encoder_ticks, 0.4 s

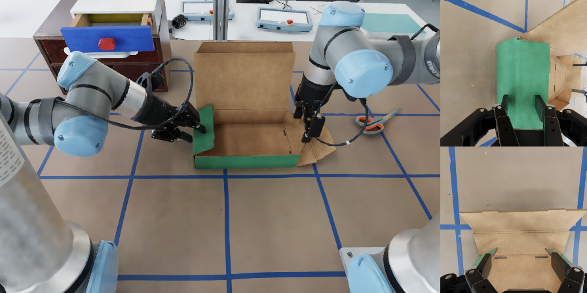R joints 94 -83 127 -135 -90 93, 429 -214 56, 0 0 -100, -100 -3 0, 88. L joints -86 -101 -143 -17 46 -5, 404 76 66, 15 -68 -71, 2 -72 69, 46. Camera -78 32 577, 65 -3 -76, -2 -100 2
3116,1105,3493,508,1019,3101,88,1066,899,426,1850,2573,1991,46

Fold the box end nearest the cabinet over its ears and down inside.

3116,1105,3493,508,1019,3101,87,881,917,528,1782,2880,1844,46
